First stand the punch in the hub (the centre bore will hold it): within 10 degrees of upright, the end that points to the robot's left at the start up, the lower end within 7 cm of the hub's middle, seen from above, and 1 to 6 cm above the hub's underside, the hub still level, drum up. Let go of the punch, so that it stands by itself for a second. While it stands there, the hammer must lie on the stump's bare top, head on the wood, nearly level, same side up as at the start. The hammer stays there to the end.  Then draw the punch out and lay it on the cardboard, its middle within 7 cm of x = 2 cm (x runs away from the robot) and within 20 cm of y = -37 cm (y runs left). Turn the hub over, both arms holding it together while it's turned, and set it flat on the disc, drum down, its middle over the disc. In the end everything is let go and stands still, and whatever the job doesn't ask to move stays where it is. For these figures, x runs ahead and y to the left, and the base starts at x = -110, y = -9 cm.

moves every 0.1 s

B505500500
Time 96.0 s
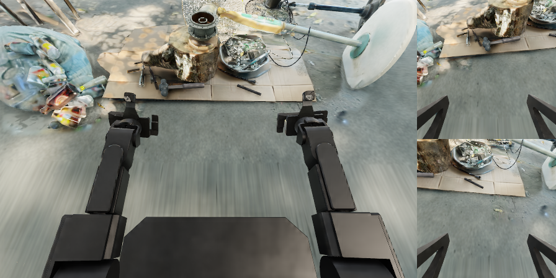C561 R576629350512555583599485495099e578605233 L441630351493554584599514499099e433605234

B510501500
B515501501
B518501501
B520501501
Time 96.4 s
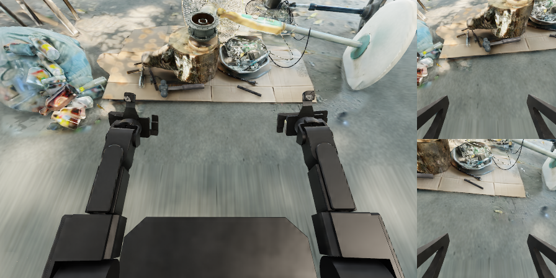C561 R576629350512555583599485495099e578605233 L441630351493554584599514499099e433605234

B520501501
B520501501
B520501501
B520501501
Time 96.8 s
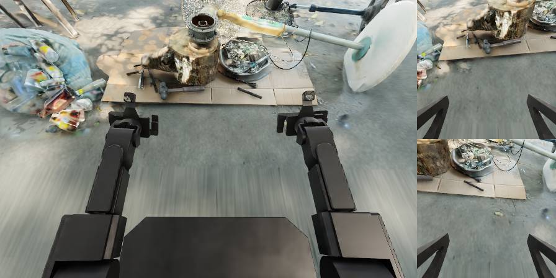C561 R576629350512555583599485495099e578605233 L441630351493554584599514499099e433605234

B520502501
B520502501
B520502501
B520502501
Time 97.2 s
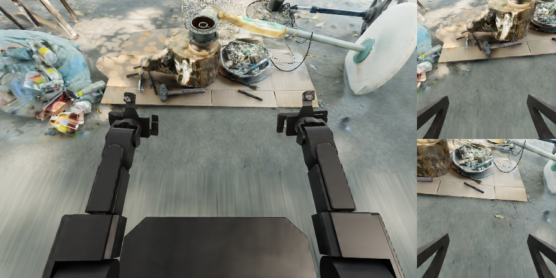C561 R576629350512555583599485495099e578605233 L441630351493554584599514499099e433605234

B520502502
B520502502
B521502501
B521502501
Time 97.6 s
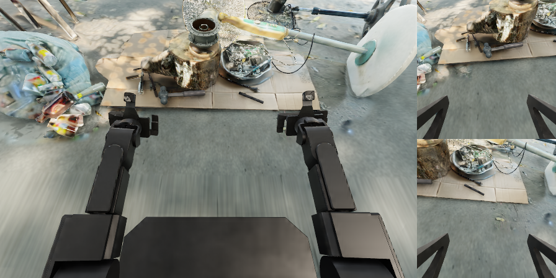C561 R576629350512555583599485495099e578605233 L441630351493554584599514499099e433605234

B521502501
B520502501
B520502502
B520502502
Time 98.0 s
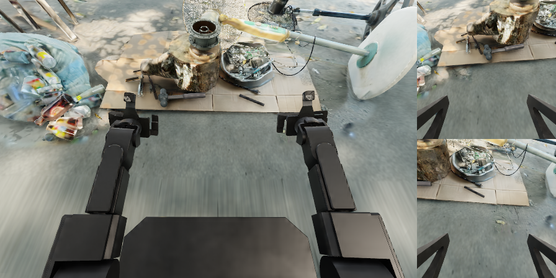C561 R576629350512555583599485495099e578605233 L441630351493554584599514499099e433605234

B520502501
B520502501
B520502501
B520502502
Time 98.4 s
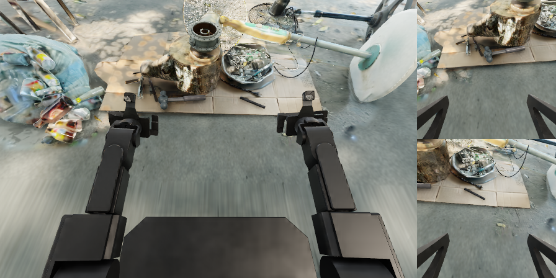C561 R576629350512555583599485495099e578605233 L441630351493554584599514499099e433605234

B520502501
B520502502
B520502502
B520502501
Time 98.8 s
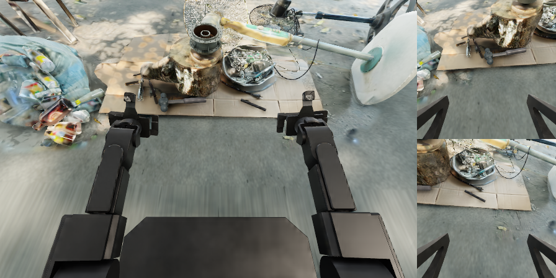C561 R576629350512555583599485495099e578605233 L441630351493554584599514499099e433605234

B520502501
B520502501
B521502501
B521502501
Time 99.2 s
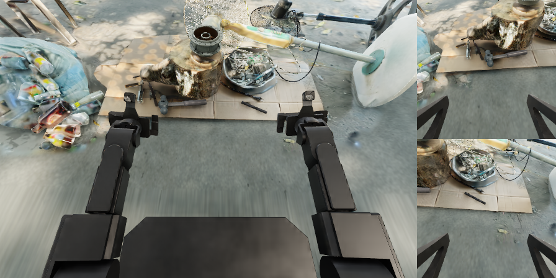C561 R576629350512555583599485495099e578605233 L441630351493554584599514499099e433605234

B521502502
B520502502
B520502502
B520502501
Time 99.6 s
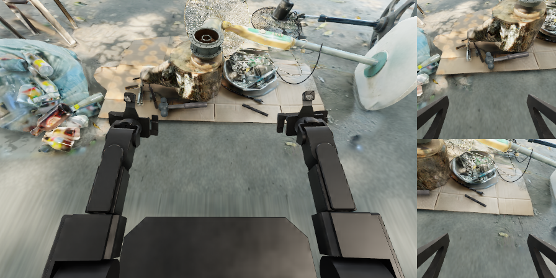C561 R576629350512555583599485495099e578605233 L441630351493554584599514499099e433605234

B520502501
B520502501
B520502501
B520502501
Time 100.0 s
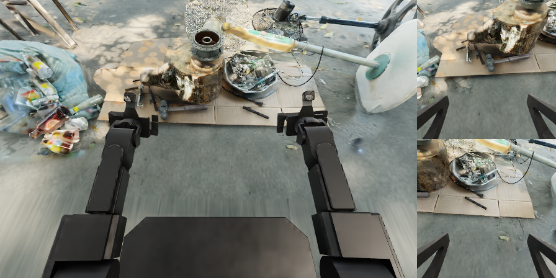C561 R576629350512555583599485495099e578605233 L441630351493554584599514499099e433605234

B520502501
B520502502
B520502502
B520501502
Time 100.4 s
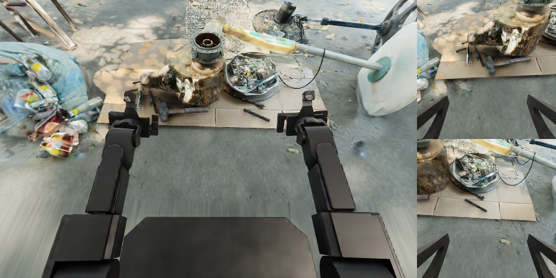C561 R576629350512555583599485495099e578605233 L441630351493554584599514499099e433605234

B521501501
B521502501
B521502501
B520502501
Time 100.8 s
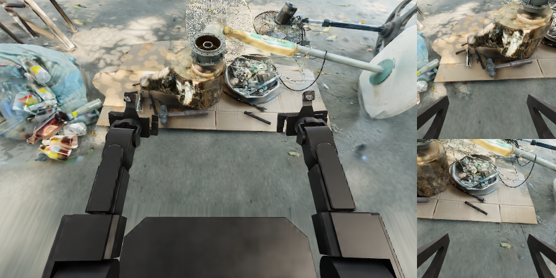C561 R576629350512555583599485495099e578605233 L441630351493554584599514499099e433605234

B520502501
B520502502
B520502502
B520502502
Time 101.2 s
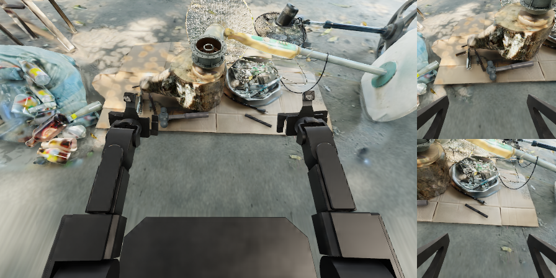C561 R576629350512555583599485495099e578605233 L441630351493554584599514499099e433605234

B520502501
B520502501
B520502501
B520502501
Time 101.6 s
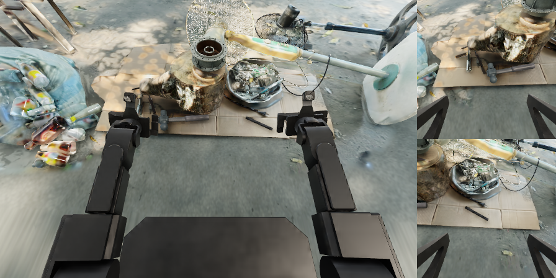C561 R576629350512555583599485495099e578605233 L441630351493554584599514499099e433605234

B520502501
B521502502
B521502502
B521502502
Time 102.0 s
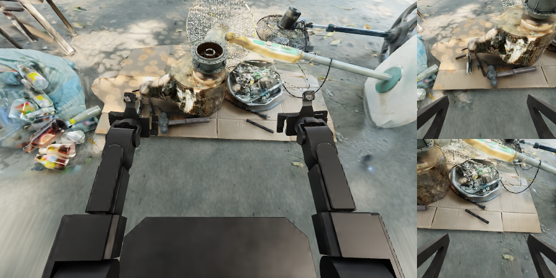C561 R576629350512555583599485495099e578605233 L441630351493554584599514499099e433605234

B520502501
B520502501
B520502501
B520502501
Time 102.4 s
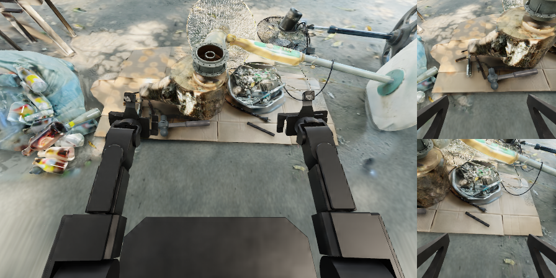C561 R576629350512555583599485495099e578605233 L441630351493554584599514499099e433605234

B520502501
B520502501
B520502502
B520502502
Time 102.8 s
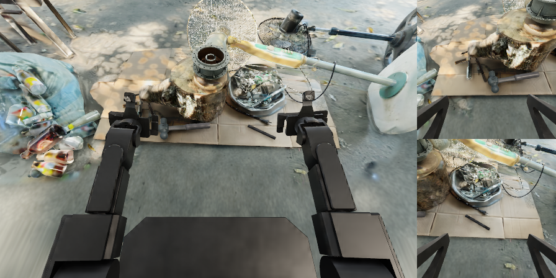C561 R576629350512555583599485495099e578605233 L441630351493554584599514499099e433605234

B520502502
B520502501
B521502501
B521501501
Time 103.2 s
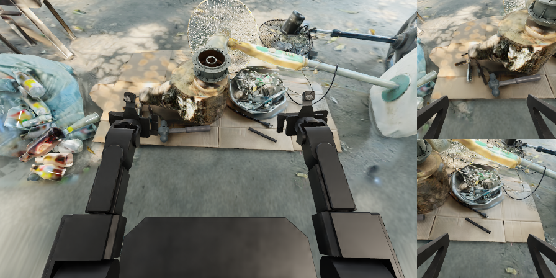C561 R576629350512555583599485495099e578605233 L441630351493554584599514499099e433605234

B521501501
B520502502
B520502502
B520502501
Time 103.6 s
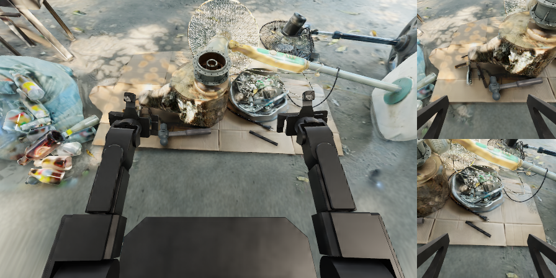C561 R576629350512555583599485495099e578605233 L441630351493554584599514499099e433605234

B520502501
B520502501
B520502501
B520502502
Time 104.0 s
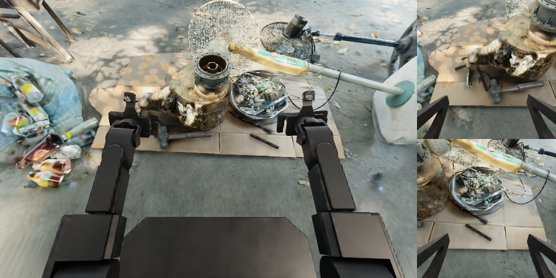C561 R576629350512555583599485495099e578605233 L441630351493554584599514499099e433605234

B520502502
B520502502
B521502501
B521502501
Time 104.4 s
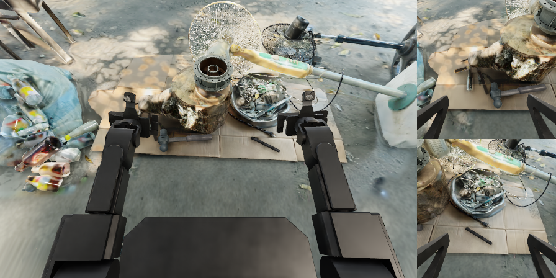C561 R576629350512555583599485495099e578605233 L441630351493554584599514499099e433605234

B521502501
B520502501
B520502502
B520502502
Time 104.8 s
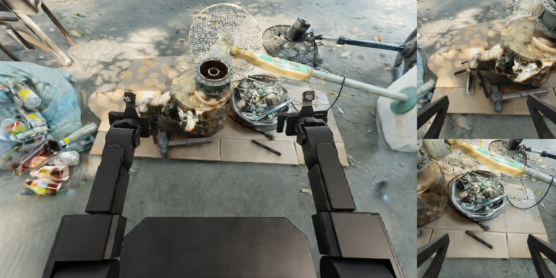C561 R576629350512555583599485495099e578605233 L441630351493554584599514499099e433605234

B520502501
B520502501
B520502501
B520502501
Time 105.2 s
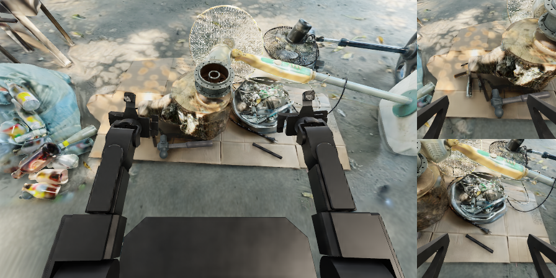C561 R576629350512555583599485495099e578605233 L441630351493554584599514499099e433605234

B520502502
B520502502
B521501502
B521501501
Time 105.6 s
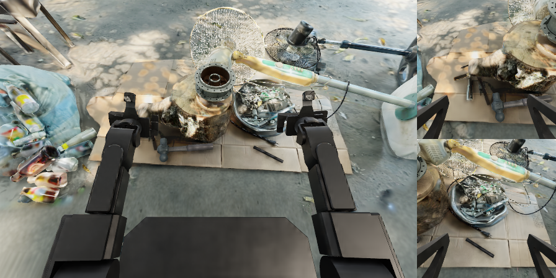C561 R576629350512555583599485495099e578605233 L441630351493554584599514499099e433605234

B521501501
B520502501
B520502501
B520502501
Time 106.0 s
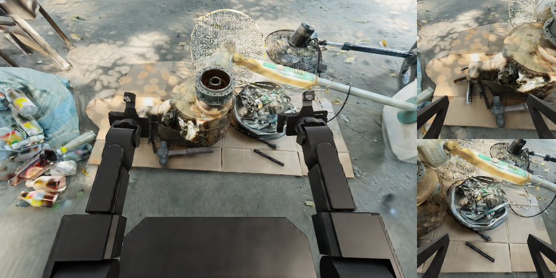C561 R576629350512555583599485495099e578605233 L441630351493554584599514499099e433605234

B520502502
B520502502
B520502501
B520502501
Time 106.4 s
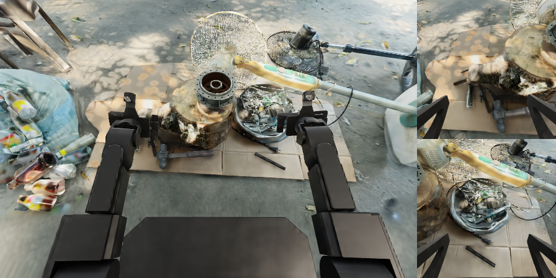C561 R576629350512555583599485495099e578605233 L441630351493554584599514499099e433605234

B520502501
B521502501
B521502502
B521502502
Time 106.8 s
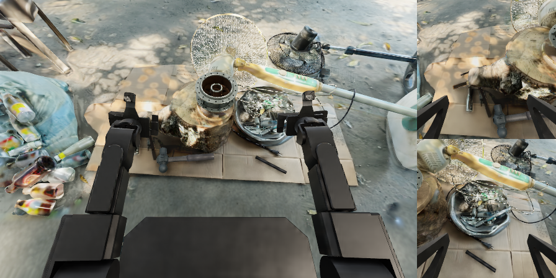C561 R576629350512555583599485495099e578605233 L441630351493554584599514499099e433605234

B520502502
B520502501
B520502501
B520502501
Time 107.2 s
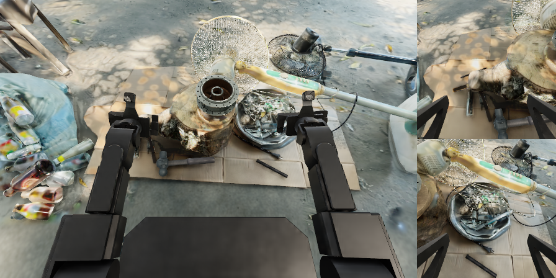C561 R576629350512555583599485495099e578605233 L441630351493554584599514499099e433605234

B520502501
B520502502
B520502502
B520502502
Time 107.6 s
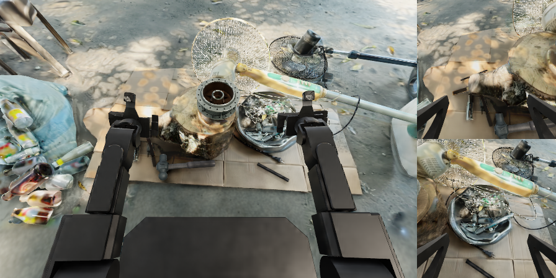C561 R576629350512555583599485495099e578605233 L441630351493554584599514499099e433605234

B520502501
B520502501
B520502501
B521502501
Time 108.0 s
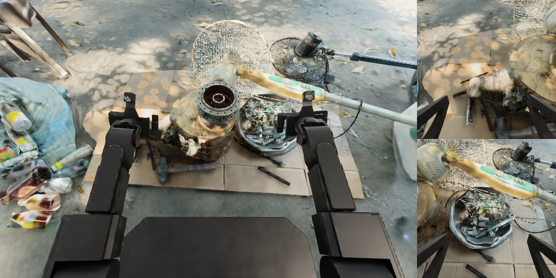C561 R576629350512555583599485495099e578605233 L441630351493554584599514499099e433605234

B521502501
B521502502
B520501502
B520501502
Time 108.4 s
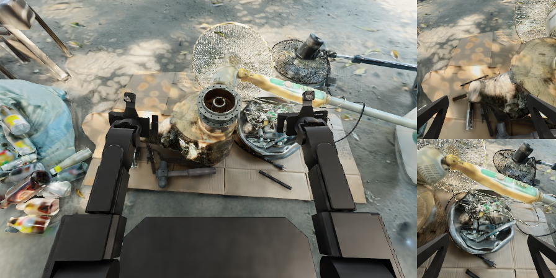C561 R576629350512555583599485495099e578605233 L441630351493554584599514499099e433605234

B520502501
B520502501
B520502501
B520502501
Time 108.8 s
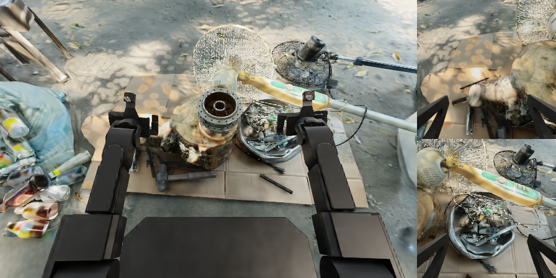C561 R576629350512555583599485495099e578605233 L441630351493554584599514499099e433605234

B515502501
B511502501
B506501501
hold
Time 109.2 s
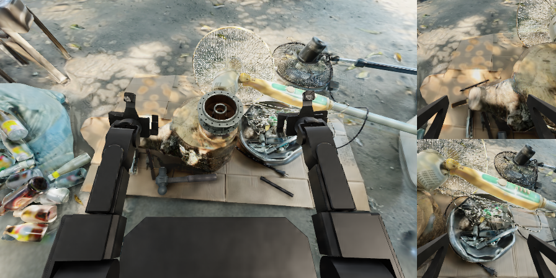C561 R576629350512555583599485495099e578605233 L441630351493554584599514499099e433605234

hold
hold
hold
R500499497500496502460 L500499497500503498485
R500500494500493504460 L500499494500507496485
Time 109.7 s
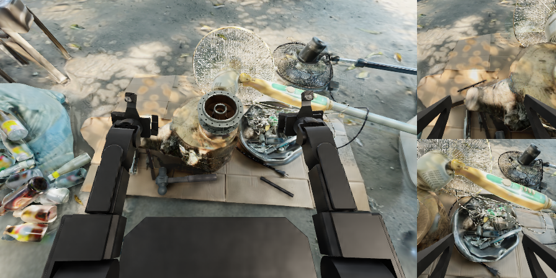C561 R574630350507555583599489499075e580605232 L443630351498555584599511495087e431605233

R506498489500489506474 L495500488499511493492
R506499484499485508494 L488500483499514492500
R512499483500486507500 L485500482499514493500
R512498484500486508500 L487500483499514493500
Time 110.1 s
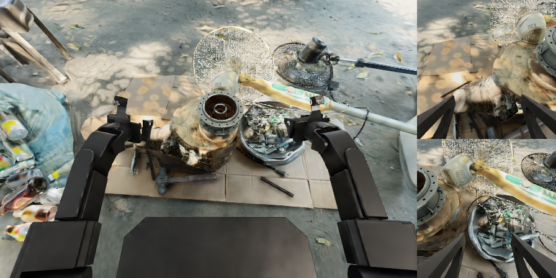C561 R573628345480554582598503522058e591601228 L443628346525553581596498473083e420601230

R508501483499485508500 L490501483499515492500
R511505483498485507500 L488506481498514492500
R511507483497485508500 L486508481497514493500
R512507483497486508500 L488508482496514492500
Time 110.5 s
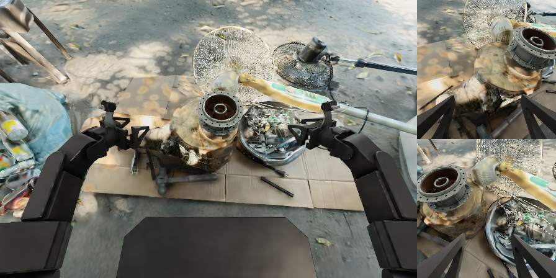C561 R573627338453549574588516545058e602596227 L442627339550548572585485450083e409596229

R511507484498486508500 L489507483497514492500
R509506485498485508500 L490506485497514492500
R508505487497485508500 L492503489498515491500
R509504489498485508500 L491501491499515491500
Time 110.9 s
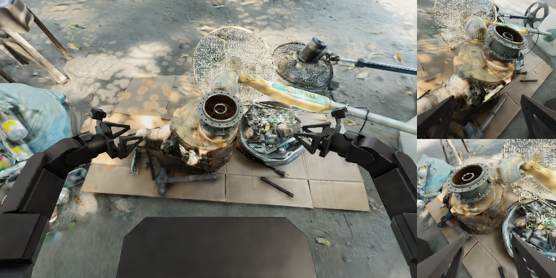C561 R574627331431541559571527565058e611589231 L441627331573540556568473432083e400589233

R509505488498485509500 L490502490497514491500
R510506488497486509500 L490503489497514492500
R510505488497486509500 L490503490498514492500
R510505488497486508500 L489503491497514492500
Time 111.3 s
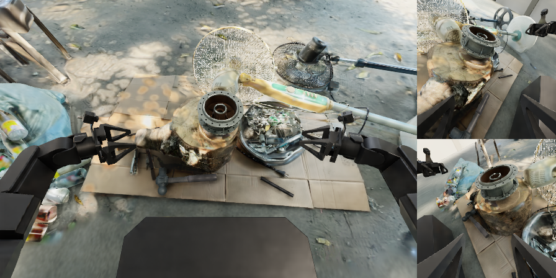C561 R574627324413529539548536580058e616583242 L441626325589529536544464418083e396583244

R510505489496487508500 L489503491497513491500
R508502490497487510500e517463547 L490502491497513491500e483464547
R508501489497486510500 L491497492497513490500
R511502481497481505500e509449563 L488498485498518495500
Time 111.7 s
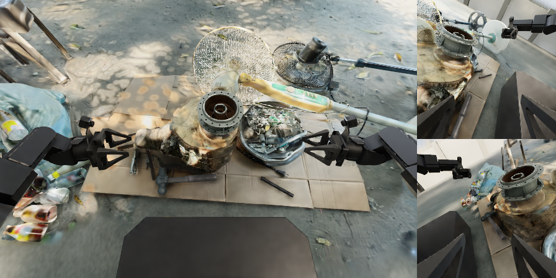C561 R575627320403513522525542587058e619573259 L438626320598513517521457412083e393573261

R506500486498484505500e497462554 L493496491499514494500
R505507482497484501500e490470547 L498504487497514499500
R507509488497491499500 L498507491497507501500
R508511494497497496500 L498508498e501499508
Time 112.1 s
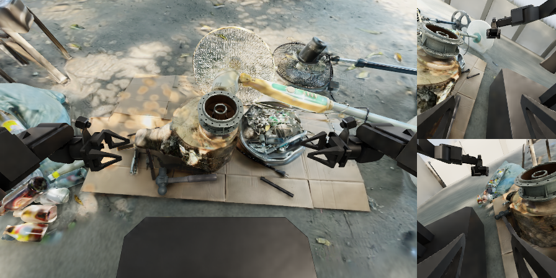C561 R575628316401509505509544589058e616563275 L437627316599510504508455411083e394564274

R507508500e504508496 L500514502
R504512500e498507504 L501511503e505502512
R502508505503502502500e499507506 L502508504e501505507
R503520495499498497500 L498513500
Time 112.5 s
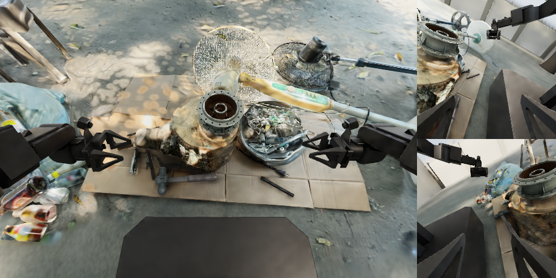C561 R576628315401509507510544589058e616561276 L437627317600509504507455411083e395562276

R503515500 L498512501
R502512500e502513498 L499511502e497512499
R499510503e503516496 L500513504e501514503
R498513503e497513503 L500512504e502511505
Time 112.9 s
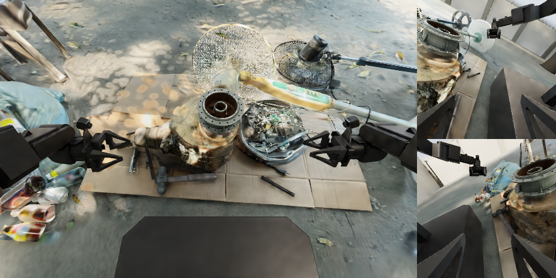C561 R577628317401510507511543590058e616561276 L437628316600509504508455411083e395562277

R499516498e497513504 L500512502e500510504
R501518496 L499510503
R501513502 L499510503
R501512502 L498515503
